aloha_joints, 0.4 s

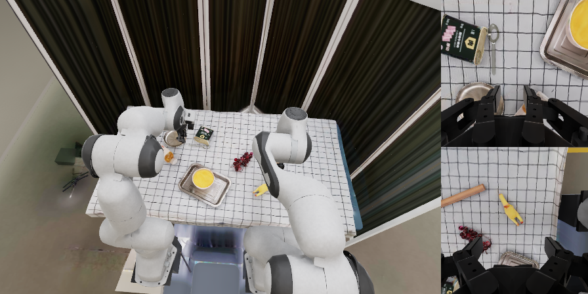R joints 0 -40 0 -153 -1 113 45, 333 -256 311, -1 -1 -100, -100 1 1, 85. L joints -2 10 -4 -128 -5 137 45, 540 191 159, -1 -7 -100, -100 2 1, 33. Camera -186 -40 1223, 54 2 -84, 7 -100 2
[-0.027, 0.178, -0.062, -2.227, -0.085, 2.396, 0.779, 0.39, 0.000, -0.695, -0.007, -2.667, -0.011, 1.966, 0.789, 1.00]

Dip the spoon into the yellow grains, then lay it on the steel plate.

[-0.031, 0.335, -0.067, -2.129, -0.093, 2.460, 0.783, 0.32, 0.000, -0.695, -0.007, -2.667, -0.011, 1.966, 0.789, 1.00]
